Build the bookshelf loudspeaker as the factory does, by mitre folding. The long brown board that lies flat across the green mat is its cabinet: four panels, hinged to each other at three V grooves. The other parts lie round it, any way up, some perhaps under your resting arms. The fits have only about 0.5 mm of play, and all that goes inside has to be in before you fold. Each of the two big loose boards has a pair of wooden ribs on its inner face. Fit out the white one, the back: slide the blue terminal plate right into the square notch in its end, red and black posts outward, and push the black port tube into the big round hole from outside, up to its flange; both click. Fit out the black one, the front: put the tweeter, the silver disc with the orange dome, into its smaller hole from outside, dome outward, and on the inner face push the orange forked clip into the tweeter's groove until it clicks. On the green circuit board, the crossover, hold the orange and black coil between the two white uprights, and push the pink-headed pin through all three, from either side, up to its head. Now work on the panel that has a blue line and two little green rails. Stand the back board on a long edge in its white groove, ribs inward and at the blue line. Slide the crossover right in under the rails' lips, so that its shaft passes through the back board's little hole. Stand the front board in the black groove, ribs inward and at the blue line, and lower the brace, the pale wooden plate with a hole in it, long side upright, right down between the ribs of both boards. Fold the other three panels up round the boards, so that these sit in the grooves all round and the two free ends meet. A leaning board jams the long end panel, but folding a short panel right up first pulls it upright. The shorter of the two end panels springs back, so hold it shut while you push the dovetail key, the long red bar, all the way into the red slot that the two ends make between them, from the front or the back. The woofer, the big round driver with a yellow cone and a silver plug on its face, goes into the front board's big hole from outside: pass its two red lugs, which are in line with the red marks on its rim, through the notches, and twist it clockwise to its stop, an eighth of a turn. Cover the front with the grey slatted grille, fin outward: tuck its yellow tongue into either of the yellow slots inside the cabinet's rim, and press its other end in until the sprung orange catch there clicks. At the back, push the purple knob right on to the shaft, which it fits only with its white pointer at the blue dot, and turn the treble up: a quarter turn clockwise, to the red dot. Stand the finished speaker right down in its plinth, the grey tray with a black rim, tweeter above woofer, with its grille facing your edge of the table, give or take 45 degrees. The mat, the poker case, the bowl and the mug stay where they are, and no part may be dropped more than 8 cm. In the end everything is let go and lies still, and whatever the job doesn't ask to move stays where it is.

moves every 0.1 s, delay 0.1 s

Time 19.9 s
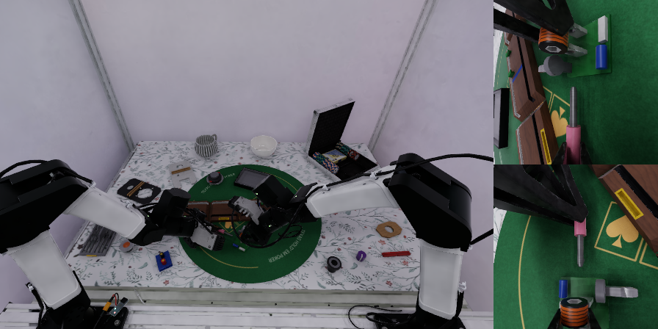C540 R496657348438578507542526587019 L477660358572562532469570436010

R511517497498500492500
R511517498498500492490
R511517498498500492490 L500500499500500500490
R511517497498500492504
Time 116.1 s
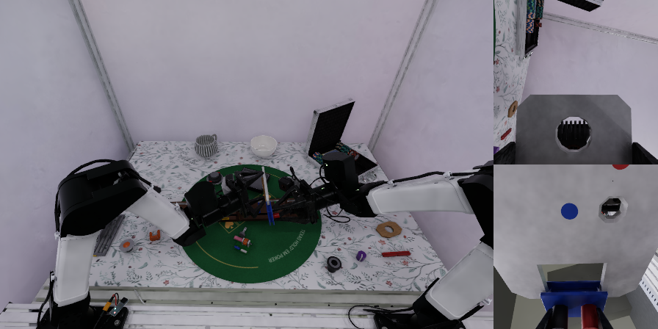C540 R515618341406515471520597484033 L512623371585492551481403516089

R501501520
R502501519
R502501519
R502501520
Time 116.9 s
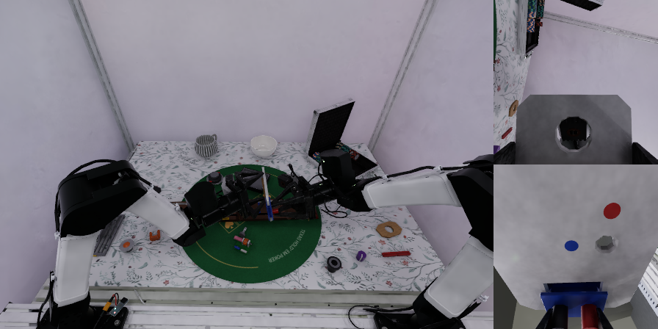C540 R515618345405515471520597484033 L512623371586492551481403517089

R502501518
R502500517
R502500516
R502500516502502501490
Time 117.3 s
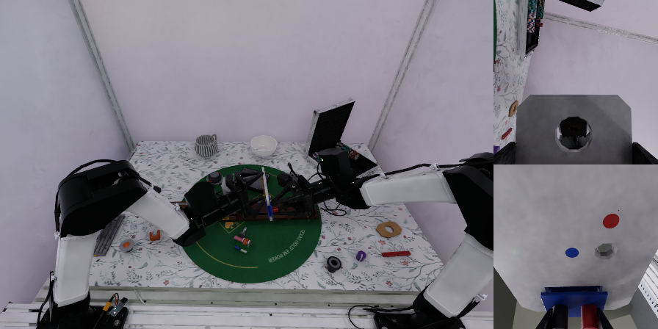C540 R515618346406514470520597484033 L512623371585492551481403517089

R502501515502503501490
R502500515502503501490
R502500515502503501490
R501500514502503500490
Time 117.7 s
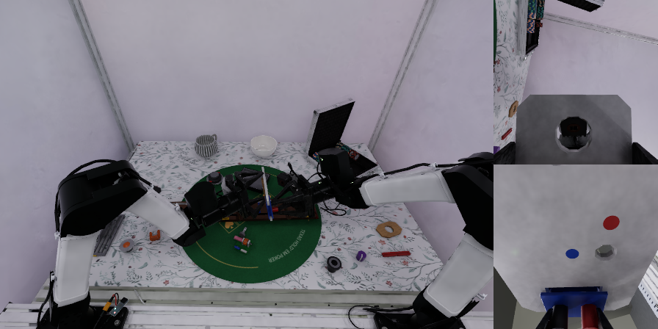C540 R515618346406514470520597484033 L512623371585492551481403517089

R501500512
R501500512
R501500512
R501500510
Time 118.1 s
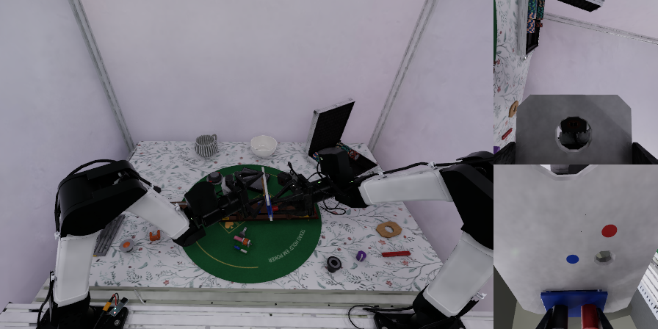C540 R515619348405514471520597484033 L512623371586492551481403517089

R501499506
R501499505
R501499505
R501500503501501500490
R500501501500500500490
R500501503
R501501505
R500501505
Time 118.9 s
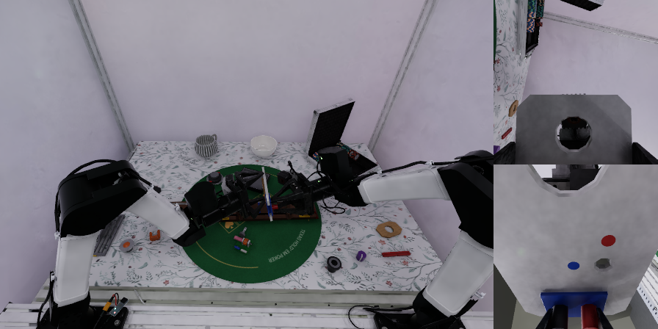C540 R515619348405514471519597484033 L512623371586492551481403517089

R500501504
R500501504
R500501504
R500501504
R500501504
R501501503
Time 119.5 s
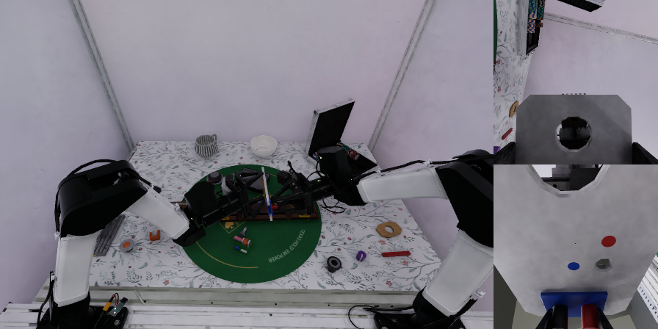C540 R515619349406514470519597484033 L512623371585493551481403517089

R501501503
R501501503
R501501506501504500490 L503497495501503499490
R501502510502507499490 L506495490502505499490
R501503513502509499490 L509494485502507498490
R501504515503511499490 L512492480502509498490
R501504515503511499490 L512493480502509498490
R501504515503510499490 L512493480502509498490
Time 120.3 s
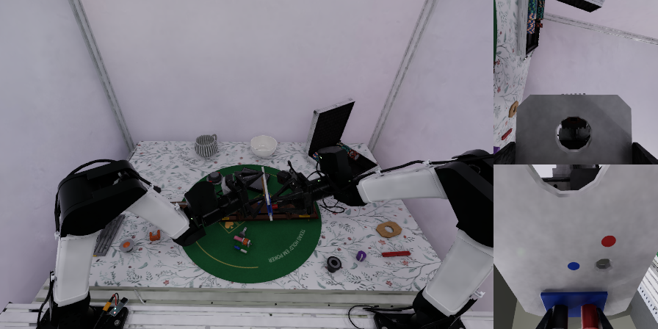C540 R515619349405513470518597484033 L512623372585492552481403517089

R501504515503510498490 L511493480502509498490
R501504515503510498490 L511493480502508498490
R501504515503510498490 L511493480502508498490
R501503511502508498490 L509495485502507499490
R500503508502507499490 L507495488502505499490
R500502506501506499490 L506496490501504499490
R500502506501506499490 L506496490501504499490
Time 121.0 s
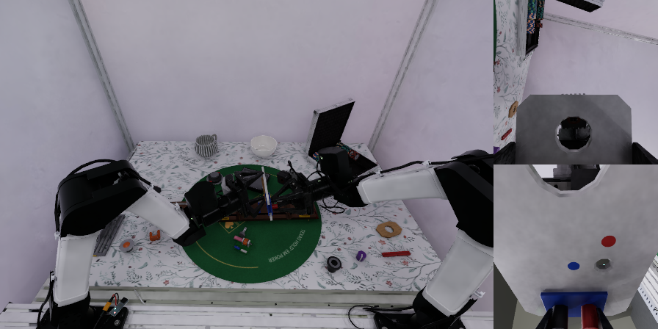C540 R515619349405513470518597484033 L512623372585492552481403517089

R500502504501505499490 L504497493501503499490
R500502502501504499490 L503498495
R500501499501503500490 L501498498501501500490
R499501497500502500490 L500499500
R499501497 L500499500501500500490
R499501498
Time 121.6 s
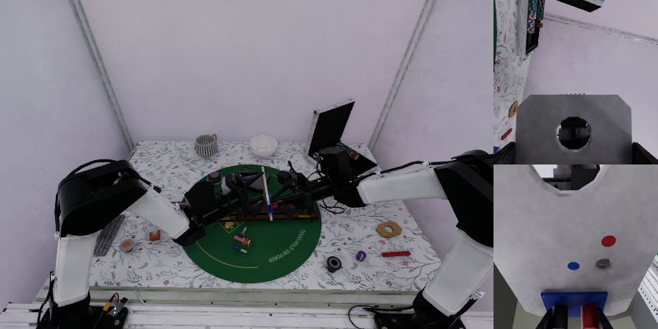C540 R515619349405513471518597484033 L512623372585492552481403517089

R499501498
R500501498
R499501498
R499501498
R499501498
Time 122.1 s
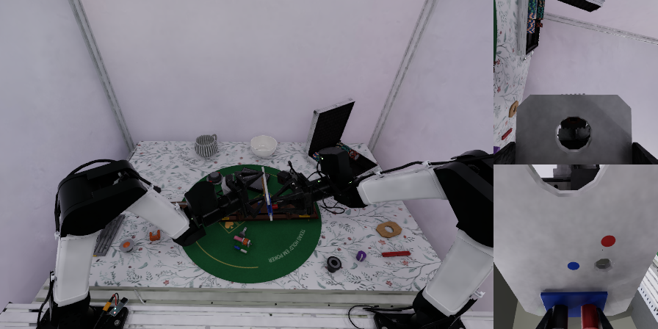C540 R515619349405513471518597484033 L512623372585493551481403517089

R499501498
R499501498
R500502506502505499490 L505496492501503499490
R501503515503508498490 L509494483502507498490
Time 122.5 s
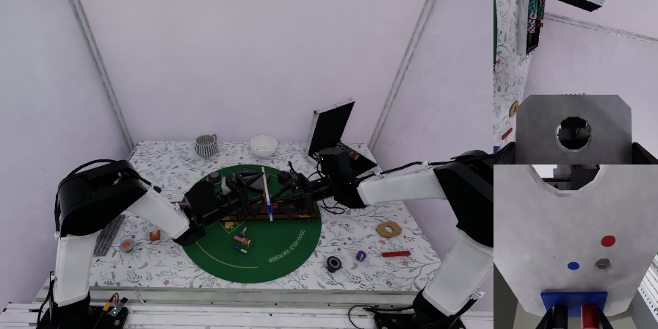C540 R515619349405513471518597484033 L512623371586493551482403517089

R502505522504510497490 L514492475503510498490
R503506530505513497490 L519489468503514497490
R503506530505513497490 L518489468503513497490
R503506529504513497490 L518489469503513497490
R503506529504513497490 L518489469503513497490
R503506529504513497490 L518489469503513497490
R503505529504513497490 L518489469503513497490
R502504524504510497490 L514491476502510498490
R502504519503508498490 L511493481502508498490
R501503515503507498490 L508494485502506498490
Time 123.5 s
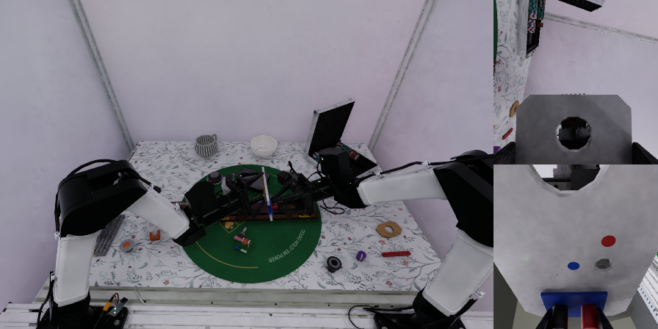C540 R515619349405513471518597484033 L512623371586493551482403517089

R501502515503507498490 L508493485502506498490
R501502513502506499490 L507494488502505498490
R501502510502504499490 L505495491501504498490
R501501508502504499490 L504496493501503499490
R500501506501503499490 L502496496501502499490
R500500504501502499490 L501497498501501499490
R500500502501501500490 L499498500501500499490
L499498501
L499498500
L500498500
L501498499
L500498499
L500498499
L500498499
L500498499
L500498499
L500498499
L500498499
R501502511502505499490 L507495488501505498490
R502504521503509498490 L514491476502510498490
R503506531504514497490 L519488466503514497490
R504507540505518496490 L526485455503519496490
R504507540505518496490 L525486456503518496490
R504507539505518496490 L524486457503518496490
R504507539505518496490 L524486457503518496490
R504507539505518496490 L524486457503518496490
R504507539505518496490 L524486457503518496490
R503506531504514497490 L519488466503514497490
R502504525503511498490 L515490474502511497490
R502503520502509498490 L512492479502509498490
R502504520502509498490 L512492479502509498490
R502503516502507498490 L509493484502507498490
R501502513501506499490 L507494487501506498490
R501502510501505499490 L506495490501504498490
R501502508501504499490 L504496492501503499490
R501501506500503499490 L503497494
R501501504500502500490 L502497497500501499490
R500500502500501500490 L500498499
R500500501 L499498501500500499490
L500498500
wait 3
R501500501500500500514
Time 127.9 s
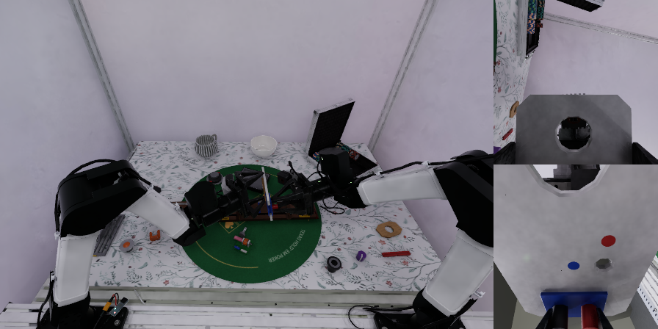C540 R515619349405513471518597485033 L512623372585493551482403516089

R501500501499500500510
R500500501499500500508
R496499490499496501500 L498501504
R494499485498494500500 L497502506499496500490
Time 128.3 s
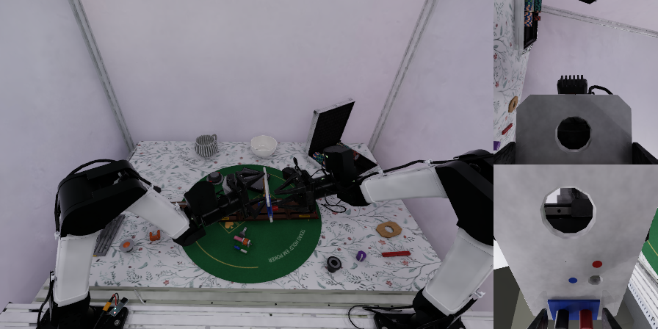C540 R517619354403514478517597486043 L513622370587491548481403516089

R494500485498494500500 L497502506499496500490
R496501487497494500500 L497502505499497500490
R499501491497496500500 L498502504499497500490
R501501494497497500500 L498502504
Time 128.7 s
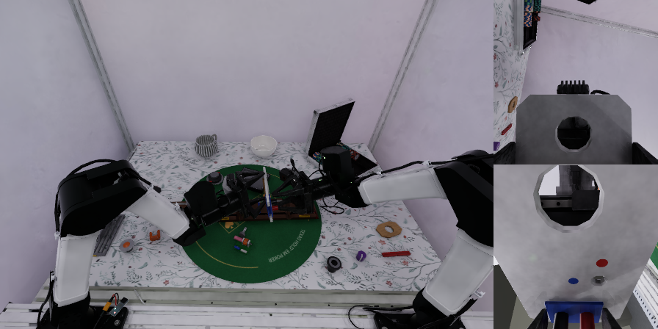C540 R516619351404513475517598486043 L513622370587491549481403516089

R501501496 L499502502
R501501498 L499502502
R501501499 L500502501
R500501500 L500502500
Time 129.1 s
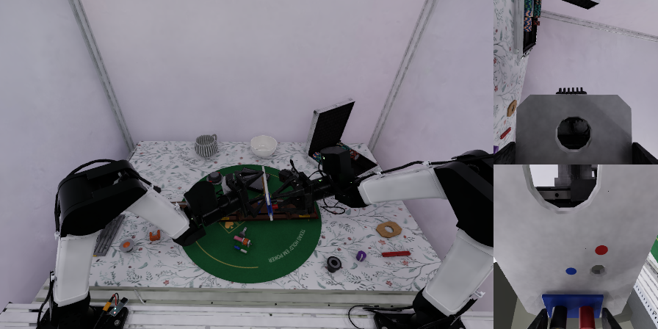C540 R516619350405513473517597485043 L512622371586491551481403515089

L501502500
L501502499
L500502500
L500502500
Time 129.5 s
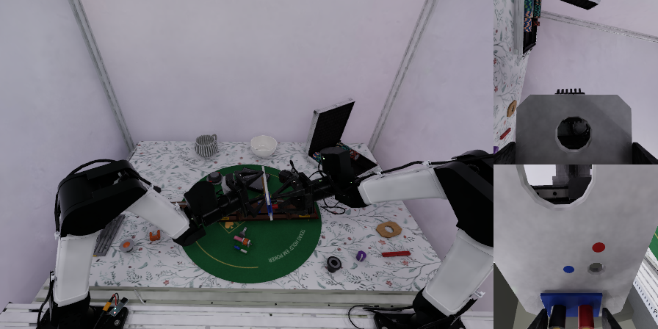C540 R516619350405513472518597484043 L512622371586491551481403515089

hold
L501502499
L501502499
hold
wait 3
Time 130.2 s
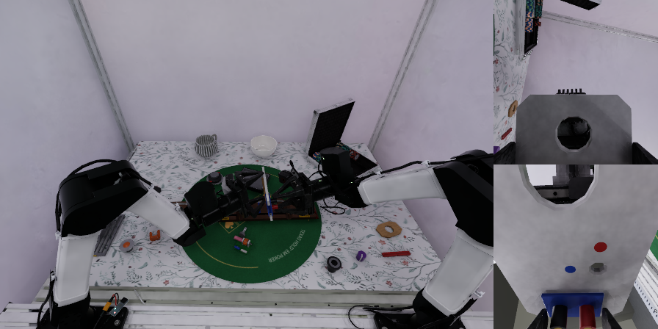C540 R516619350405513472518597484043 L512623371586491551481403516089

R509499503501500500511
R519498506501500500511
R529498508502500499508
R537497510502500498500
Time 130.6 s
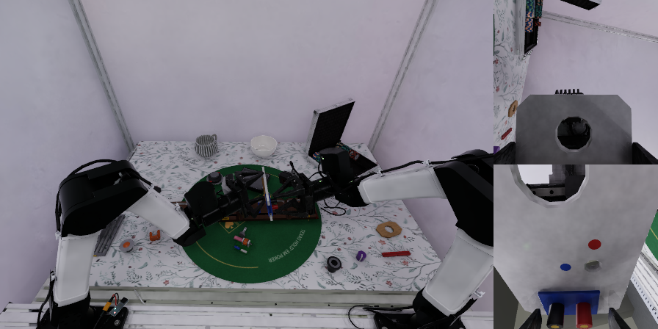C540 R517620350405514472519597483054 L512623371586491551481403516089

R540500501502501492500
R540505488501502486500
R536515475498502479500
R533521470497503474500
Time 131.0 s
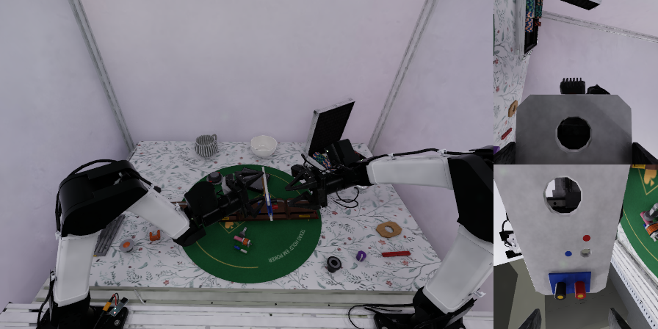C540 R528621353406523475528595483054 L512623371586491551481403516089

R528519472500502472500
R526518475502501472500
R526518478504501471500
R526519480504502471500
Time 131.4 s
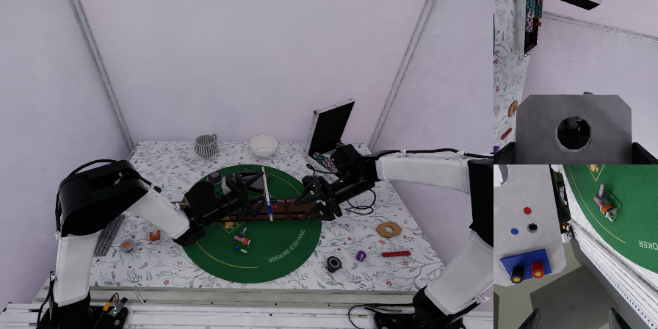C540 R534627347414545476550585481054 L512623371586491551481403516089

R526519480504502471500
R525520479505501471500
R527522479504501470500
R528524479503502469500
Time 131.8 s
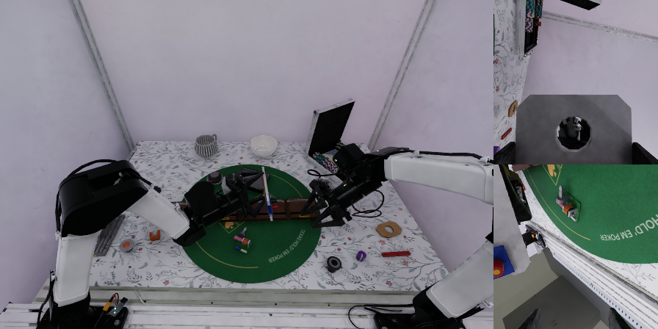C540 R539630343426564480567573485054 L512623371586491551481403516089

R529526478503502469500
R531526478504502469500
R532527478505501469500
R533526479505501469500
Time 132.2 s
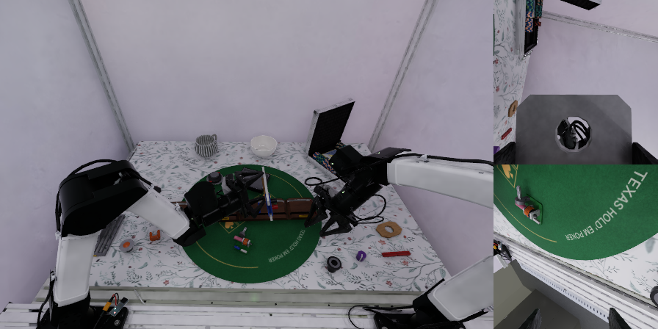C540 R544636338447583484585552490054 L512623371586491551481403516089

R534526480506501468500
R535526481507501468500
R531520485506502476500
R531517487506502477500
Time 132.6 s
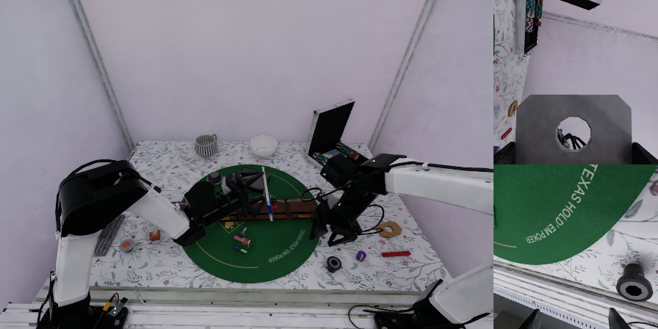C540 R548642334469594489595531496054 L512623371586491551481403516089

R530515489506502479500
R528514488506500479500
R525512489504501484500
R525510491504501485500
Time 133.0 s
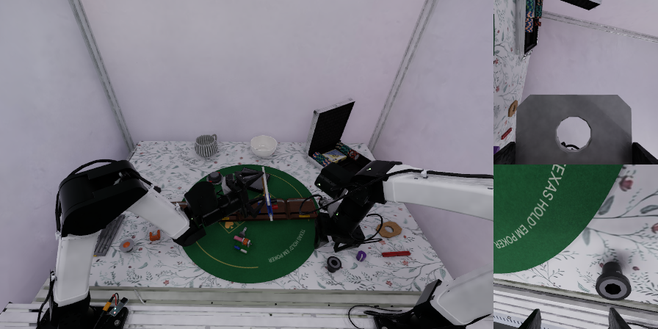C540 R551644332481598494598519498054 L512623371586491551481403516089

R524509492504501486500
R523509490504500486500
R523509489504500486500
R524509489504500486500
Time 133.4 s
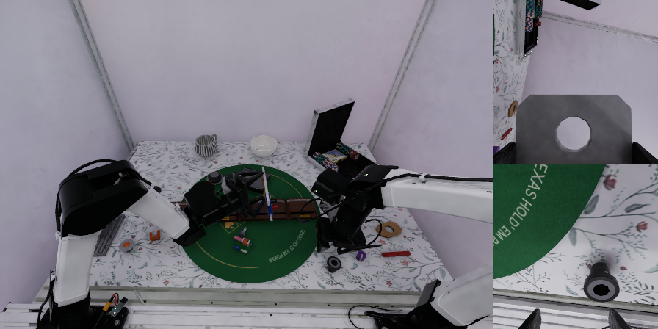C540 R554646331489599497599511499054 L512623371586491551481403516089

R523507491504501487500
R521506493503501489500
R519504495502502491500
R518503495501502493500
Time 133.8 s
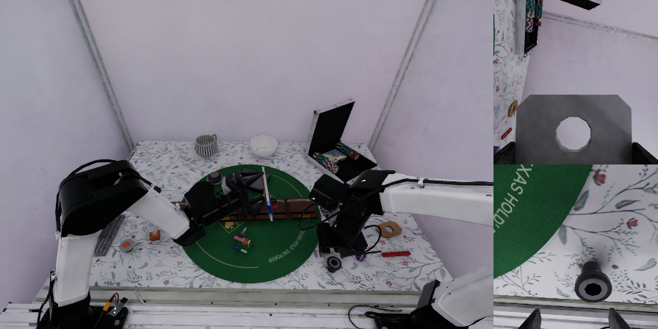C540 R555648329495600500600505501054 L512623371586491551481403516089

R518503494501501493500
R517503494500501493500
R515503494500501494500
R509501497500501496500
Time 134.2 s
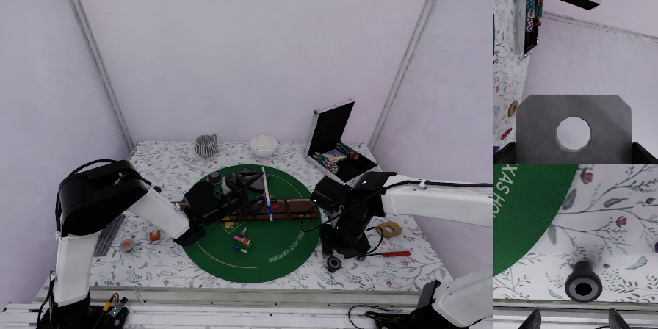C540 R558648328500600501600500500054 L512623371586491551481403516089

R505501498
hold
hold
hold
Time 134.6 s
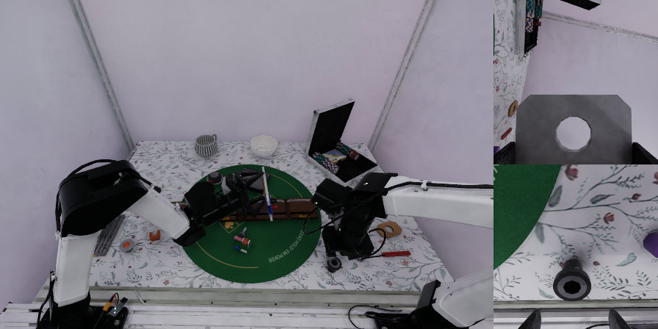C540 R560648328502600501600498499054 L512623371586491551481403516089

hold
R497507500500499501500
R496512500
R495514501500500502500
R492514503501500503500
R491513505501500503500
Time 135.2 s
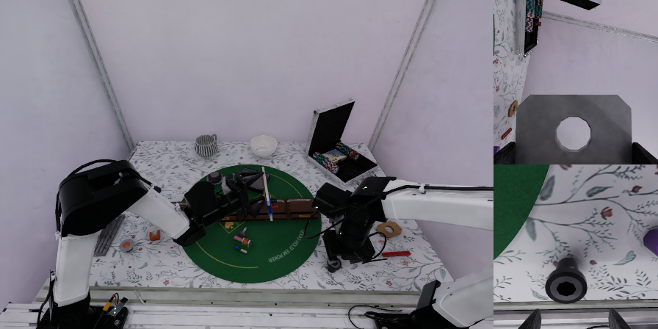C540 R561651327503600500600497499054 L512623371586491551481403516089

R492514505501500503500
R492513505
R493513504
R493512504
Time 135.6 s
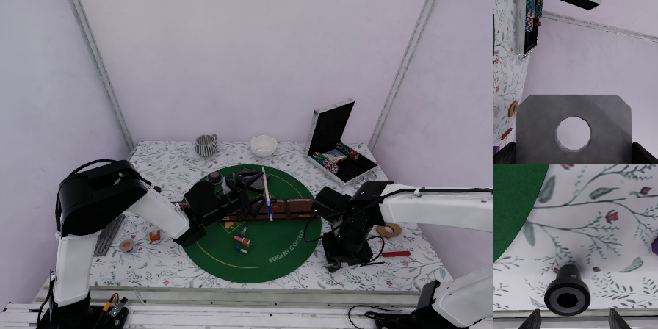C540 R560654327503600501600497499054 L512623371586491551481403516089

R493512504
R493509504
R493506504
R493504504
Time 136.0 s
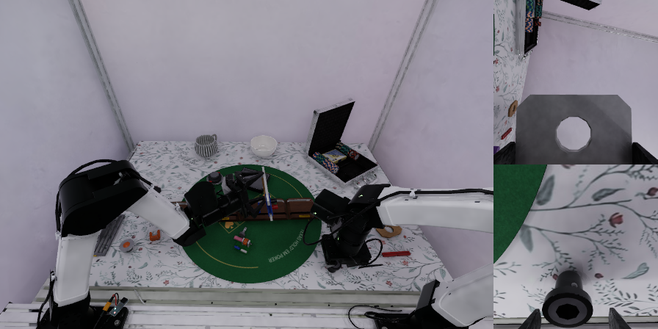C540 R560656327502600501600498499054 L512623371586491551481403516089

R494504503
R494504503
R495504502
R495503502
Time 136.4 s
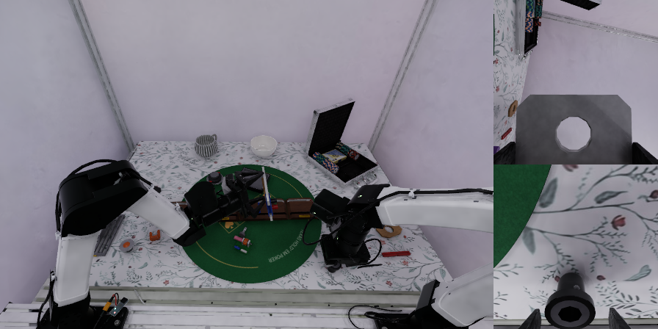C540 R560656327502600501600498499054 L512623371586491551481403516089

R496502501
R497501500
R498500500
hold
